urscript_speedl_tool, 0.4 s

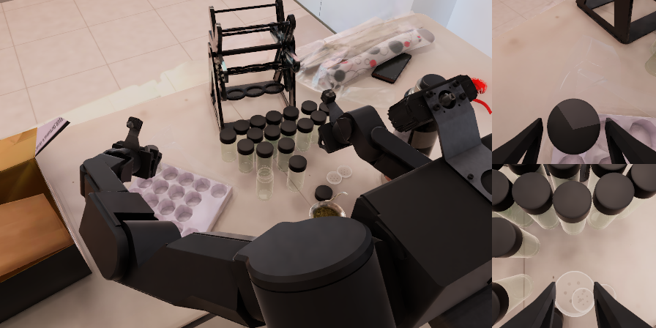R 203 783 747, -24 85 47, 90 1 43, 35. L -251 804 725, 26 57 78, 95 0 -33, 57. Camera 897, 0 76 65, 100 0 0

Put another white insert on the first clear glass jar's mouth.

speedl(in_tool([0.023, -0.128, -0.041, 0.35, 0.02, -0.54]), a=5) # right
rq_move(181) # right
speedl(in_tool([0.000, 0.000, 0.000, 0.00, 0.00, 0.00]), a=5) # left
rq_move(108) # left
